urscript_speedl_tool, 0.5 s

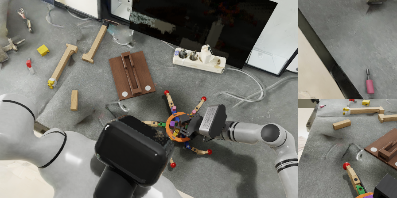R 115 910 276, -63 71 32, 45 0 90, 26. L -508 957 351, -19 93 32, 86 0 51, 24. Camera 1013, 0 93 38, 100 0 0

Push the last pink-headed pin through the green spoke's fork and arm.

speedl(in_tool([0.000, 0.000, 0.000, 0.00, 0.00, 0.00]), a=5) # right
rq_move(255) # right
speedl(in_tool([0.024, 0.001, 0.034, 0.03, -0.01, -0.03]), a=5) # left
rq_move(162) # left
